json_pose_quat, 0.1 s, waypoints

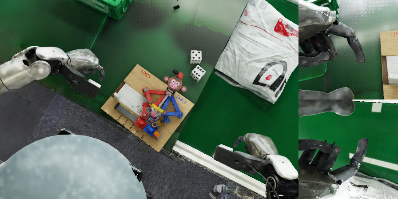R 366 -288 143, -26 17 -95, 90 40 -17, 37, tips 93 96 104, 39 148 135, 15 103 70, -4 109 76, -20 104 68. L 360 234 141, -24 -30 -92, -92 37 11, 37, tips 96 -103 97, 41 -149 134, 15 -102 70, -3 -112 70, -17 -107 70. Camera 141 -94 1157, 24 13 -96, 47 -88 0
{"right": {"position": [0.366, -0.288, 0.143], "rotation": [0.158, -0.549, -0.820, -0.001], "gripper": 0.037, "thumb": [0.093, 0.096, 0.104], "index": [0.039, 0.148, 0.135], "middle": [0.015, 0.103, 0.070], "ring": [-0.004, 0.109, 0.076], "little": [-0.020, 0.104, 0.068]}, "left": {"position": [0.360, 0.234, 0.141], "rotation": [0.187, 0.558, -0.807, 0.058], "gripper": 0.037, "thumb": [0.096, -0.103, 0.097], "index": [0.041, -0.149, 0.134], "middle": [0.015, -0.102, 0.070], "ring": [-0.003, -0.112, 0.070], "little": [-0.017, -0.107, 0.070]}}

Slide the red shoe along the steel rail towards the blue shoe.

{"right": {"position": [0.365, -0.288, 0.143], "rotation": [0.158, -0.550, -0.820, -0.001], "gripper": 0.041, "thumb": [0.093, 0.097, 0.104], "index": [0.039, 0.146, 0.135]}, "left": {"position": [0.367, 0.267, 0.150], "rotation": [0.174, 0.549, -0.817, 0.034], "gripper": 0.042, "thumb": [0.095, -0.103, 0.097]}}
